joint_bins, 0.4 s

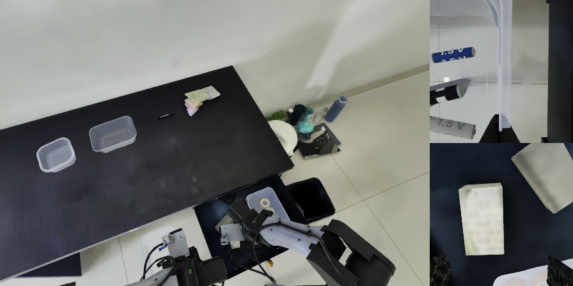R joints 45 106 45 -23 -3 -52, 199 -98 -56, 4 11 -99, 99 11 5, 70. L joints -73 91 47 -51 -24 -96, 129 112 27, 37 17 -91, 36 -93 -3, 2. Camera 77 14 832, 49 -2 -87, -3 -100 1

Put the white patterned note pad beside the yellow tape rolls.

129 128 127 130 129 129 188 128 128 128 128 128 128 0
